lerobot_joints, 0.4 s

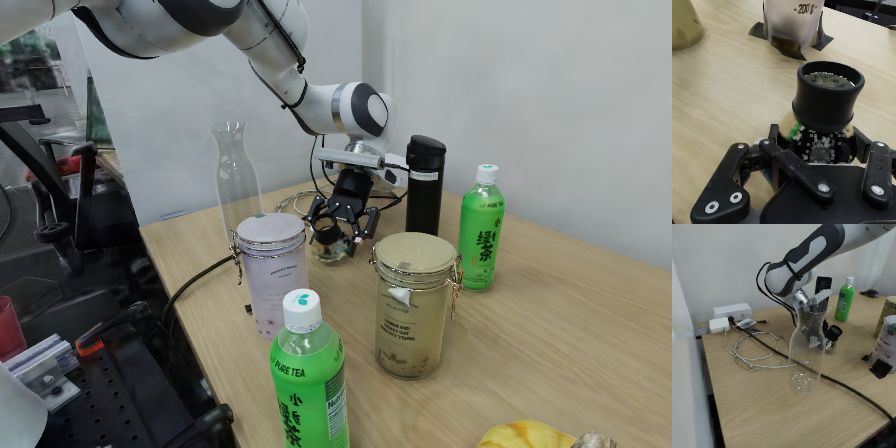R joints 18 67 -10 -62 3 83 -13, 534 81 20, -70 -23 -68, -34 94 4, 78. Camera 126 -414 394, 58 68 -44, 74 -67 -5
{"j1.pos": 17.5, "j2.pos": 66.5, "j3.pos": -10.0, "j4.pos": -62.3, "j5.pos": 3.4, "j6.pos": 82.9, "j7.pos": -13.4, "grip.pos": 89}

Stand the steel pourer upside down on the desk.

{"j1.pos": 18.0, "j2.pos": 69.6, "j3.pos": -10.5, "j4.pos": -58.1, "j5.pos": 3.7, "j6.pos": 80.7, "j7.pos": -10.6, "grip.pos": 44}
